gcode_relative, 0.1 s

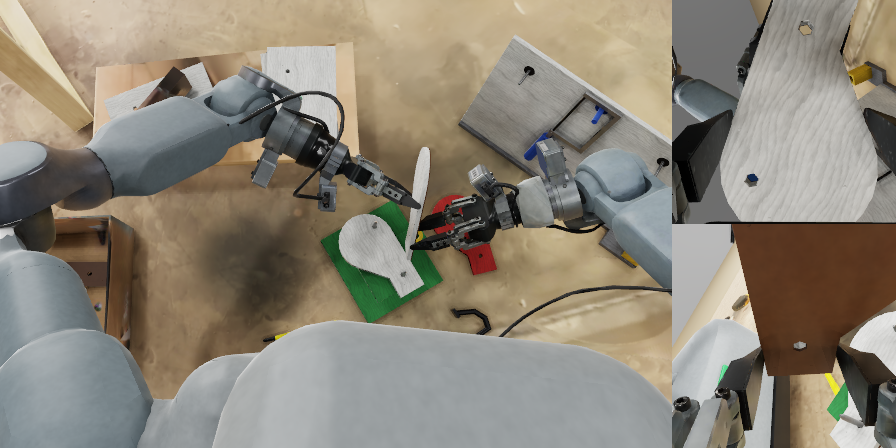R 282 -68 260, -32 90 -30, 70 2 -71, 48. L 332 -55 290, -34 -92 -20, 41 5 -91, 83. Camera 103 41 1190, 20 2 -98, 11 -99 0

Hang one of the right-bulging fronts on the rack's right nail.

T1 G91 G1 X0.0 Y0.0 Z0.0 A0.0 B0.0 C0.0 S4.3
T2 G91 G1 X0.0 Y0.0 Z0.0 A0.0 B0.0 C0.0 S51.5
